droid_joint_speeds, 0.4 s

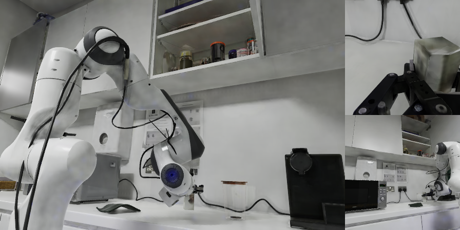R joints 9 -1 -31 -147 130 124 26, 584 -102 92, 94 30 -15, 30 -95 -2, 48. Camera -355 -561 130, 83 49 27, 50 -86 4

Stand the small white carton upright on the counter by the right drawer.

[0.00, 0.07, -0.01, 0.00, 0.02, -0.06, -0.02, 0.91]
